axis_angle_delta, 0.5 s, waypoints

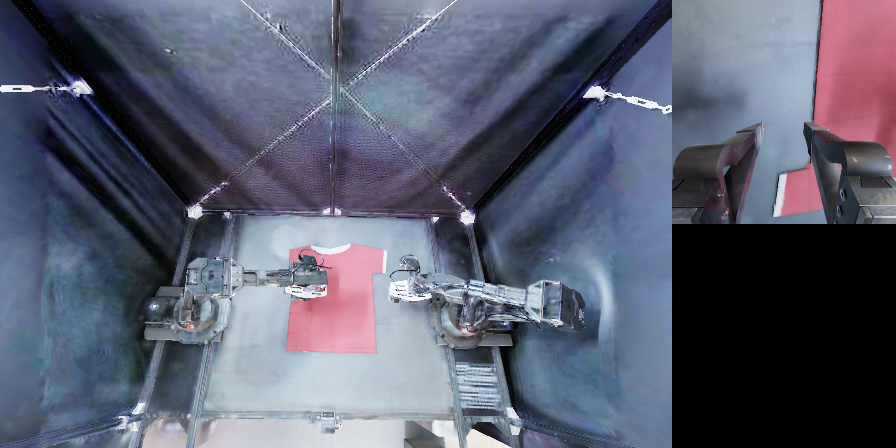R 57 -234 76, -1 30 -95, -1 95 30, 35. L 58 130 67, -4 46 -89, -5 89 46, 11. Camera -172 5 1140, 44 -2 -90, 1 -100 3

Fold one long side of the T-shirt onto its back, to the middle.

right position: 0.0 0.0 0.0; rotation: 0.82 0.10 -0.57 0.1; gripper: 3.6
left position: 0.8 -10.9 2.3; rotation: 1.00 0.02 0.03 7.3; gripper: 0.0
